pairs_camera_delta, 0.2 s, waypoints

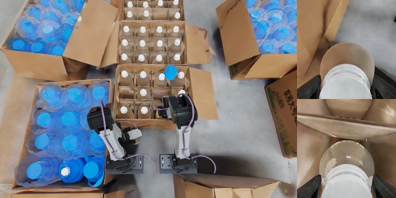R 118 72 1092, -5 -7 100, 99 -10 4, 58. L -109 252 1021, 36 12 92, 38 88 -27, 58. Camera 1388, 1 -33 -94

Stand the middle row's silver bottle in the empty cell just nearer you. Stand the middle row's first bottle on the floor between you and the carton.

R: position x=+0 y=+4 z=+1 rotation rx=-0.5 ry=+0.0 rz=+0.0 grip=-40 | L: position x=+4 y=+7 z=-3 rotation rx=-1.5 ry=+1.1 rz=-0.4 grip=-40
